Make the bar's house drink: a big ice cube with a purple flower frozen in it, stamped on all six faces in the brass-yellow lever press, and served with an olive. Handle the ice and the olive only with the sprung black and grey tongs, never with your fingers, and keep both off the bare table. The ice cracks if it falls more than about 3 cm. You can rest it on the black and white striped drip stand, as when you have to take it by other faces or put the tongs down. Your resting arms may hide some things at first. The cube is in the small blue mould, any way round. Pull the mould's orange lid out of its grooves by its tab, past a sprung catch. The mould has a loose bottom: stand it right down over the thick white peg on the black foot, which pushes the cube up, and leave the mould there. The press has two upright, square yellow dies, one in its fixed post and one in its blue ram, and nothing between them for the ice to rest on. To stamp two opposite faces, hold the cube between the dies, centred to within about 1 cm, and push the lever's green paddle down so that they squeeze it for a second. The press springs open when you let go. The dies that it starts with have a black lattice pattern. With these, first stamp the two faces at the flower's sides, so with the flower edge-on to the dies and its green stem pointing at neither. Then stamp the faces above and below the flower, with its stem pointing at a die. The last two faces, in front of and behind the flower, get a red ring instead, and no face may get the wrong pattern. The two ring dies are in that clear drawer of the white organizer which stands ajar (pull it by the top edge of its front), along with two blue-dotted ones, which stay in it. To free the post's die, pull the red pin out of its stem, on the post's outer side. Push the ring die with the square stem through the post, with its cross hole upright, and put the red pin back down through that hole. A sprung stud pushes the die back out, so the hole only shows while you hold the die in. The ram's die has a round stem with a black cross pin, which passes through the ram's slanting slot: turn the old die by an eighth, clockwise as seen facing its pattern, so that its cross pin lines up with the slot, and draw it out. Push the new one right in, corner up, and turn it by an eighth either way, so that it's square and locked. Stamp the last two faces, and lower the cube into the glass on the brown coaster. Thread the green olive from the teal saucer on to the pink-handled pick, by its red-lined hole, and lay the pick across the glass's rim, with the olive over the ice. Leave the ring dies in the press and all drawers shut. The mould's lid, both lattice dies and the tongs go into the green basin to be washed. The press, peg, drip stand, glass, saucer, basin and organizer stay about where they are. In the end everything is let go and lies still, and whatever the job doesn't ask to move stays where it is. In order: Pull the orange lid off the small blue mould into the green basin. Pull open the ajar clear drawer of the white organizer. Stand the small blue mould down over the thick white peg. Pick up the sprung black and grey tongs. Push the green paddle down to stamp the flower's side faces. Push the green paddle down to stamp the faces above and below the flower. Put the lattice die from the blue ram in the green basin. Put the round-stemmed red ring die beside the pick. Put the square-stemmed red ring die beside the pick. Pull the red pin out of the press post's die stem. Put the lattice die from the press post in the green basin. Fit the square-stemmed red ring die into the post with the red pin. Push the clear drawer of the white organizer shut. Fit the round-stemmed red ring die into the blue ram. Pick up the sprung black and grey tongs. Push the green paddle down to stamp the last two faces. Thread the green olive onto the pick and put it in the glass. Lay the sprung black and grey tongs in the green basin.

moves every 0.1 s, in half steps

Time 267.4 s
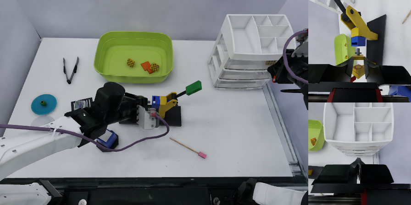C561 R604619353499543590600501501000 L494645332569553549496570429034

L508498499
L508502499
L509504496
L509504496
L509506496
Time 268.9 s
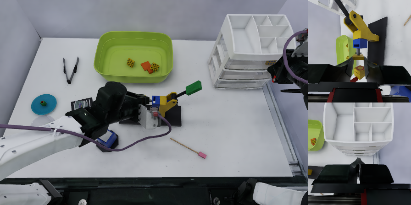C561 R604619353499543590600501501000 L495643332569552550496571430034

L516514496
L516514496
L516514496
L516512496
L515512494
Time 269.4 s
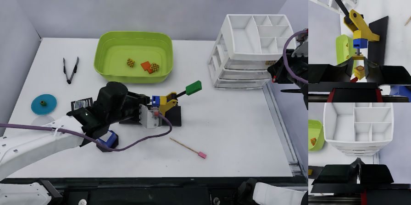C561 R604619353499543590600501501000 L495644333568553551497571430034

L515512494
L514508492
L514504492
L509498496
hold
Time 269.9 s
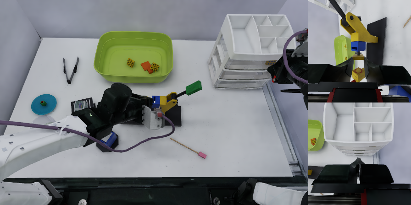C561 R604619353499543590600501501000 L497645332568554550497570429034

L499496498
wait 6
L506498500
L514498498
L522500500
L526500500
L530500501
L530500501
L530500501
L525500503
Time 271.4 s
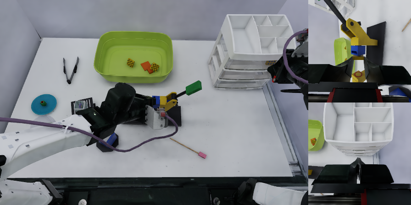C561 R604619353499543590600501501000 L500645332569554549497570428034

L520500503
L514500503
L513500501
L512500502
L512500502
L512500502
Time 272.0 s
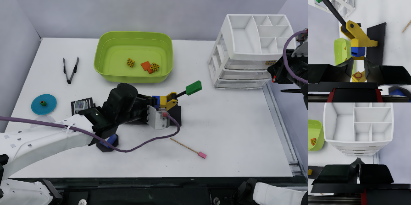C561 R604619353499543590600501501000 L501646332568554549497570428034

L512500502
L512500502
L512500502
L509500505494498500490
L505498507486498502490
L505498507470498501490
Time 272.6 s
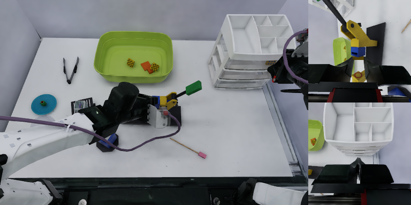C561 R604619353499543590600501501000 L501645332567557548497567426034

L502500506461500501490
L504500505454502499490
L504500505452502498490
L504500505452502498490
L504498505452500498490
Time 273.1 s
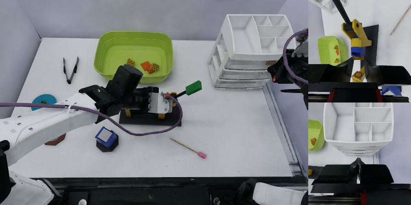C561 R604619353499543590600501501000 L501646332565570530496543410034

L504498505453500495490
L504498505453500495490
L505498507453500495490
L505498507451500496490
L505498507457500496490
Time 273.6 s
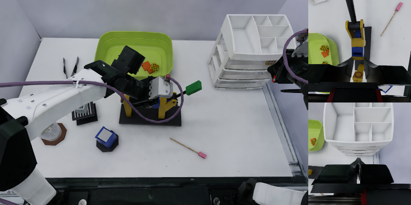C561 R604619353499543590600501501000 L501646332564576508496513401034

L505496507464500495490
L505496507478498494490
L505496507489498494490
L505496507495498493490
L505498507497498493490
